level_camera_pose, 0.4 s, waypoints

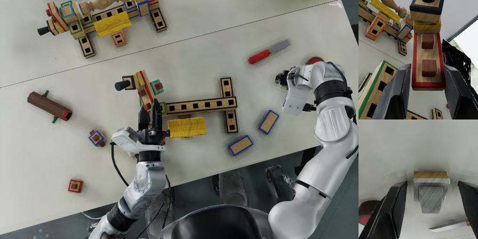R 309 821 251, 3 97 24, -98 -2 17, 50. L -69 670 149, -2 7 100, 73 -68 7, 31. Camera 834, 0 99 17, 100 0 0
R577705313503597524402498517050 L483667287498507600573432507031

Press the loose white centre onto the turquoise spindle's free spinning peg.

R578705313503597525402499518000 L483667287498507600573432506000
